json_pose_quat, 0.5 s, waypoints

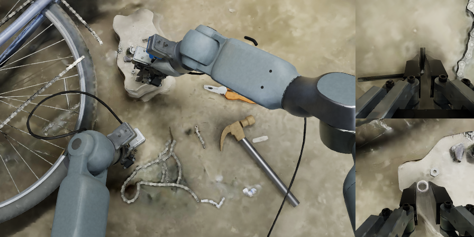R 530 147 104, 9 54 -84, 96 -26 -6, 16. L 340 180 11, 15 -22 -97, -82 -57 0, 8. Camera 130 62 1264, 23 -1 -97, -6 -100 0
{"right": {"position": [0.530, 0.147, 0.104], "rotation": [0.195, -0.766, -0.577, -0.206], "gripper": 0.016}, "left": {"position": [0.340, 0.180, 0.011], "rotation": [0.062, 0.879, -0.457, 0.116], "gripper": 0.008}}

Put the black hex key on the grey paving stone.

{"right": {"position": [0.529, 0.147, 0.101], "rotation": [0.193, -0.766, -0.577, -0.208], "gripper": 0.031}, "left": {"position": [0.339, 0.180, 0.011], "gripper": 0.000}}
